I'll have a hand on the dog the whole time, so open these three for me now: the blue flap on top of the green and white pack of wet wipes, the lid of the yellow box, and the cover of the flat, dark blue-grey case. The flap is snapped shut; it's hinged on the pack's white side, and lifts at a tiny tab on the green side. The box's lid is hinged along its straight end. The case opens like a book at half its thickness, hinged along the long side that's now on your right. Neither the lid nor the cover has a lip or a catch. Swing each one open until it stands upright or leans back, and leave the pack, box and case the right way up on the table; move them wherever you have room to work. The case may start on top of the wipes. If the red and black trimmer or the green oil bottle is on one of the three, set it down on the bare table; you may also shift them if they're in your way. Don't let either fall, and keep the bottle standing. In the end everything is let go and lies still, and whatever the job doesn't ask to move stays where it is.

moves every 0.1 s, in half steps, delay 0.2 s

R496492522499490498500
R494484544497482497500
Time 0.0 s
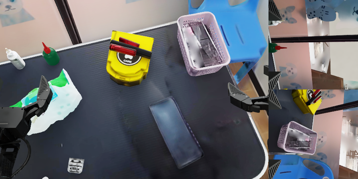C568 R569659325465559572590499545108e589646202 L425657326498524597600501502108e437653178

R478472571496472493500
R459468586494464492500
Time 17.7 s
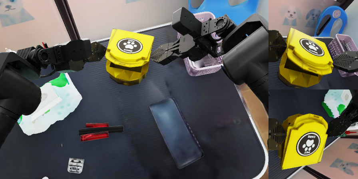C568 R513681348436576511516500599000e597634266 L473681356550567554519552417000e409635242

R515508492 L485510500
R514522487 L477526500
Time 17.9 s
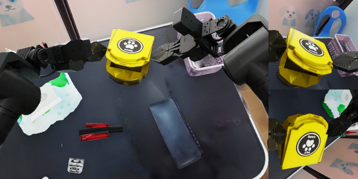C568 R513681348436576511516500599000e597634266 L474681355552567554518553417000e409635242

R504534485 L484542498
R494538484 L491554493
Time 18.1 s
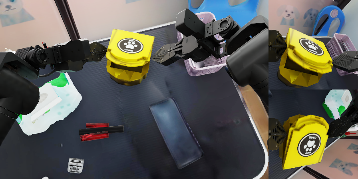C568 R515681347436576511516499599000e598634264 L473681355553566553518553417000e409635242

R473526492 L515540490
R457514498 L534520489
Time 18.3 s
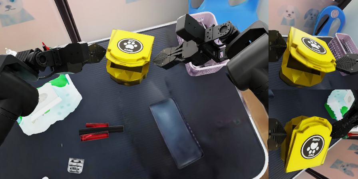C568 R515684345435576511516499599000e599635263 L473685355553566554518553417000e410636242

R469496506 L524500496
R491490508 L503494503
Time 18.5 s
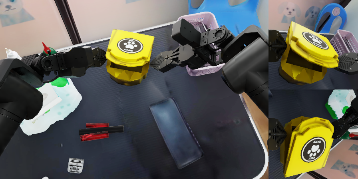C568 R512687345436576510516500599000e597636263 L475688354552566554518553417000e411637242

R503482511 L495484511
R504474516 L495472517
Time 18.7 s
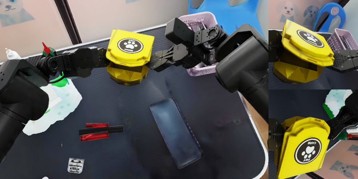C568 R509686345435576510516500599000e595636264 L478688354552566553518552417000e412637242

R505460526 L494462527
R507452535 L496454536
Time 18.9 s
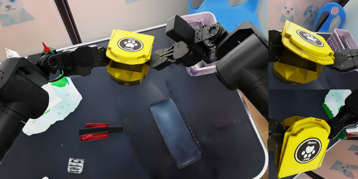C568 R509685346436576510516500599000e595635265 L478686355552567553518552417000e412637243

R508454544 L496456543
R508458546 L493462546
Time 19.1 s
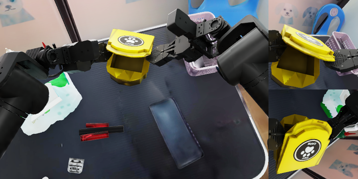C568 R510681348436576510516500599000e594634267 L479682357553567553518552417000e413636245

R507464550 L492470550
R505468554 L493474552
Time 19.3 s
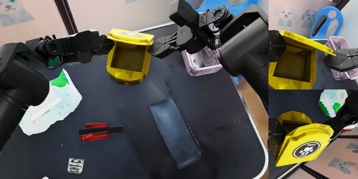C568 R511676352436576510516500599000e594632270 L479677361553566553518552417000e414634248

R505476554 L495480553
R505480554 L495486555
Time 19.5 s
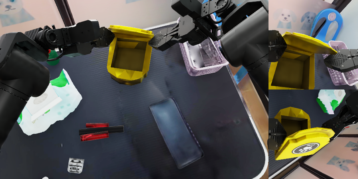C568 R512673357436576510516500599000e592630274 L480674366553566553518553417000e417631252

R507488556 L493492552
R506492558 L491498552
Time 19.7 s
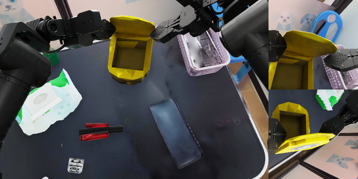C568 R513671362436576510516500599000e590627277 L481672371553566553518553417000e420629257

R506498545 L490502541
R505500535 L489504532
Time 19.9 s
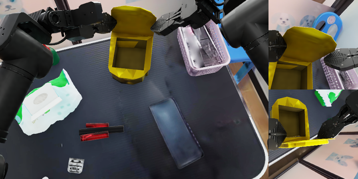C568 R513670368435576510516500599000e588625281 L481671376553566553518553417000e423626261

R504504524 L489506524
R503504520 L489506518
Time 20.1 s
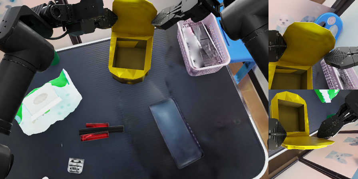C568 R514670372435576511516500599000e585623283 L482671379553566553518553417000e426623264

R502504509 L488504511
L488504507e496486507
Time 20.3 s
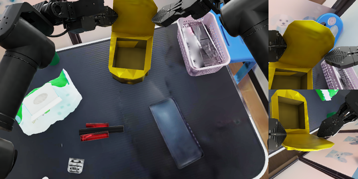C568 R514670375435576511516500599000e584622285 L482671381553566553518553417000e428621266

L489504503e493490504
L483506501
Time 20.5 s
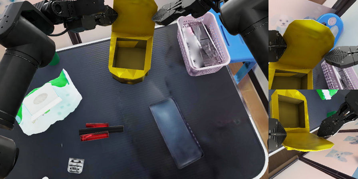C568 R514670375435576511516500599000e583622285 L482671382553566553518552417000e429620267

L487504502
L487506502
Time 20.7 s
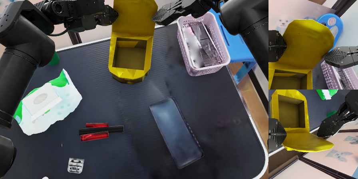C568 R514670375435576511516500599000e583622285 L482671382553566553518553417000e428619267

L489504501
L493502502
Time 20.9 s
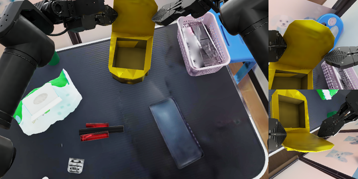C568 R514670375436576511516500599000e583622285 L482671382552566553518553417000e428619267

hold
hold
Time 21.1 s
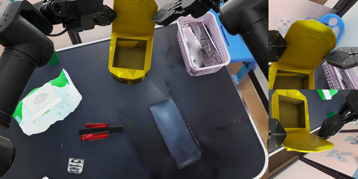C568 R514670375436576511516500599000e583622285 L480672382552567554518553417000e428619267

hold
hold
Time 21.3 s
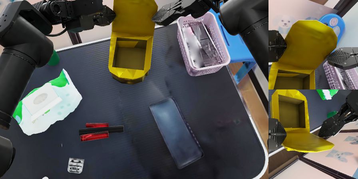C568 R514670375436576511516500599000e583622285 L480672382552567554518552417000e428619267

R503490482502490499514 L494494484498502499500
R506480466505480497507 L485490466495502496500
R504478441510466493512 L486496440491502493500
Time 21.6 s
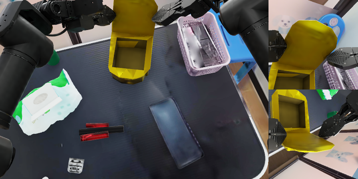C568 R514670375436576510514500599001e584622285 L480671382552567553518552417000e427620266

R498482420513458491507 L495500422490502493500
R495488407513452489515 L507502409488504492500
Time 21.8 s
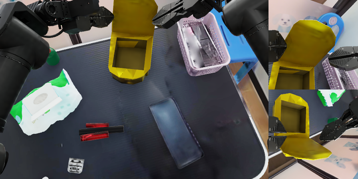C568 R514667370436577506505497600007e587621284 L478670378553567552519550416000e423622263

R497494401513450489512 L513502404488504490500
R500500398515450490518 L515506404488502490500
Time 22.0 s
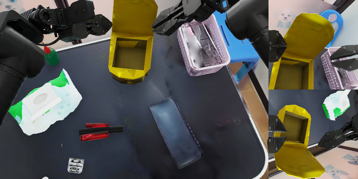C568 R514665361438579499489493599013e591621282 L478670369555568549519546413000e417625258

R503504397514448487513 L517508403488502492500
R506508398514448487518 L521508404488504492500
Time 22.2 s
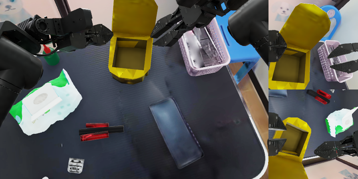C568 R513664351442581492470488595022e594621280 L479670360558568545520542411000e412629252

R508510400513450489513e542480485 L521510404488504490500
R514516400513450489518e543476487 L521512404488502490500
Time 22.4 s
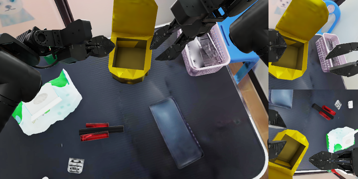C568 R514665341448584486452485587032e598621278 L481671350560568542520537410000e409632246

R516516401513448489513 L523512407488502492500
R518518399513448489518 L525512407488502492500
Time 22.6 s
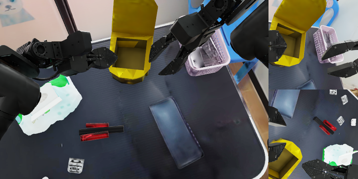C568 R514666330454587481437483576042e602619277 L483672341563568538521533408000e406634241

R522522400513450489513 L524512409488502492500
R526526401513450489518 L525514407488502492500
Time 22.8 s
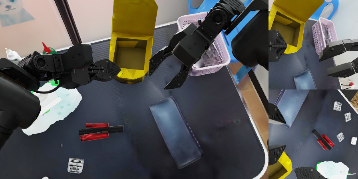C568 R516667321461589477423482562051e605618275 L486673331565568535521528406000e404635235

R528528404513448489513e527474493 L525514407488502490500
R533532406513448489518e526470495 L526518408488502490500
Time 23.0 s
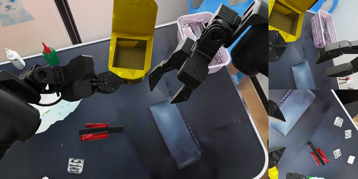C568 R518670311469592476413482546061e607617274 L488674322567567531521523405000e402637230

R540534412513448489513 L526520410486502492500
R543538415512448489518 L528520408486502492500
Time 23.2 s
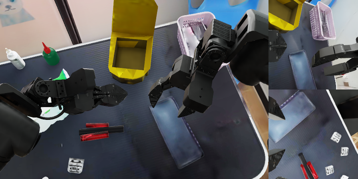C568 R521673301477594475405484528071e610615273 L491675313570566528521519404000e401638225

R546542418512448489513 L528520410488502492500
R548546426512452489517e517486492 L529524413488502492500
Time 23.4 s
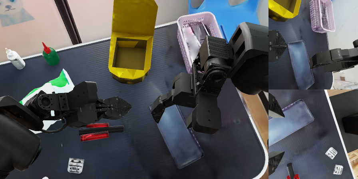C568 R525677293485596477401487508081e612614272 L494677304572565524521513403000e400639220

R550550433511454491512e516484494 L529526419488502492500
R547544453510460493513 L525528434490502493500
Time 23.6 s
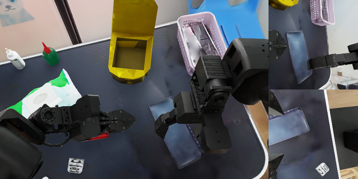C568 R530681285493598480401491490090e613613271 L497679295574564521520509403000e399640215

R539540465506466493509 L523528448491502495500
R524532480504478495507 L518526468492502498500
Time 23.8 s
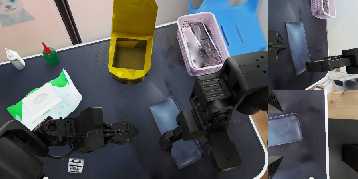C568 R535686280500599484404495474099e614612270 L500681288576563519520505402000e399640211

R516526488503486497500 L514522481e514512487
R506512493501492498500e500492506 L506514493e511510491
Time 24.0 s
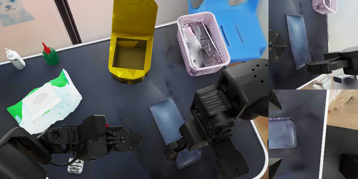C568 R539690277504599487407498463105e615612270 L502684284577562516519502402000e400641208

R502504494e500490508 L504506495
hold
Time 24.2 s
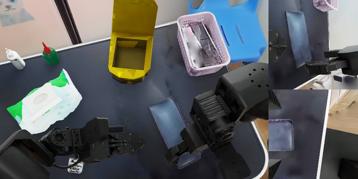C568 R540692276505599488409500459107e614613270 L504686283577562515519501402000e401642208

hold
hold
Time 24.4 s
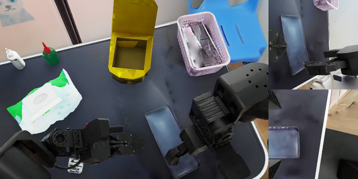C568 R540692276506599488409500458108e614612271 L504686282577562515519501402000e401642207

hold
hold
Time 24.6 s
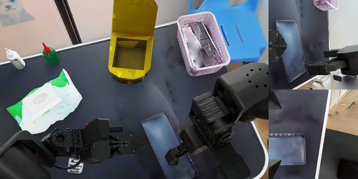C568 R540692276506599488409500458108e614612271 L504686282577562515519501402000e401642207

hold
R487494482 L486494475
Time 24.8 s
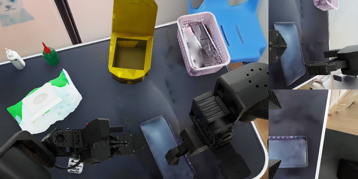C568 R540692276506599488409500459108e614612271 L504686282577562515519501402000e401642207

R473488465 L474488451
R461488447 L469486435
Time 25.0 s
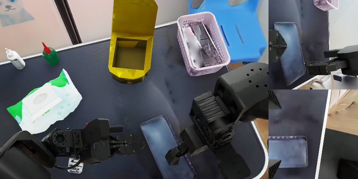C568 R540692276506599488409500459108e614612270 L503686281577562515519500402000e401642206

R458492442 L468488430
R469504456e489504509 L480502446
